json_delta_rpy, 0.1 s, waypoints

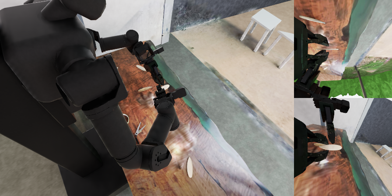R 398 -33 105, 42 66 -62, 0 -69 -73, 26. L 426 -6 116, 17 -67 -72, 1 -73 68, 27. Camera -21 -528 960, 30 47 -83, 84 -54 0

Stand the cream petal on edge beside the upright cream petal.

{"right": {"position": {"x": 0.6, "y": 0.6, "z": 1.1}, "rotation": {"roll": 0.1, "pitch": -0.2, "yaw": -0.1}, "grip": 0.16}, "left": {"position": {"x": 0.0, "y": -4.1, "z": -5.7}, "rotation": {"roll": 0.2, "pitch": -0.7, "yaw": -0.1}, "grip": 0.20}}
